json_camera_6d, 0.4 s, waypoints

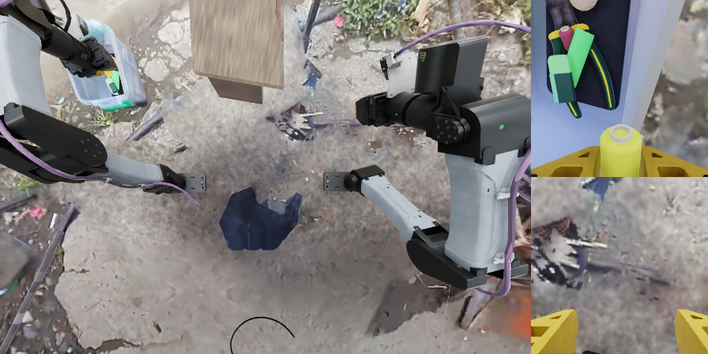R 256 -175 473, -10 -44 89, 97 -25 -2, 52. L -453 -311 571, -7 -18 98, 92 -39 -1, 17. Camera 725, 0 4 -100
{"right": {"position": [0.256, -0.175, 0.473], "rotation": [-0.233, -0.861, -0.452, 0.968, -0.252, -0.020], "gripper": 0.052}, "left": {"position": [-0.453, -0.311, 0.571], "rotation": [-0.382, -0.903, -0.197, 0.922, -0.388, -0.007], "gripper": 0.017}}

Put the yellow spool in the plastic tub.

{"right": {"position": [0.256, -0.174, 0.473], "rotation": [-0.233, -0.861, -0.452, 0.968, -0.251, -0.020], "gripper": 0.053}, "left": {"position": [-0.526, -0.327, 0.569], "rotation": [-0.543, -0.830, -0.130, 0.835, -0.550, 0.017], "gripper": 0.000}}
